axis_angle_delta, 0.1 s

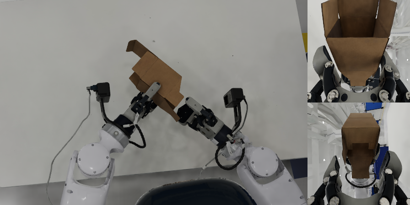R 433 -83 191, 75 66 9, -3 16 -99, 84. L 484 -12 202, 66 -74 -14, 2 -16 99, 91. Camera 196 39 1297, 23 -4 -97, -17 -99 0

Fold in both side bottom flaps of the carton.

right position: 1.7 1.5 0.2; gripper: 8.5
left position: 0.0 0.0 0.0; rotation: 0.33 -0.05 -0.94 0.1; gripper: 4.9
